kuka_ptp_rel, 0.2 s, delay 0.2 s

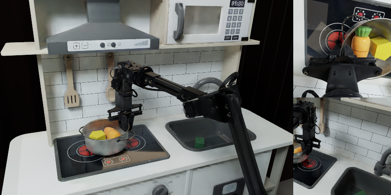R joints 17 28 -31 1 95 10, 382 118 58, -3 1 -100, -12 99 1, 6. Camera -194 333 385, 84 -40 -37, -42 -91 3

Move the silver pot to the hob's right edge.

PTP_REL {A1 -2.83, A2 -3.36, A3 4.65, A4 0.25, A5 -0.91, A6 -0.73}
GRIP(0.0)
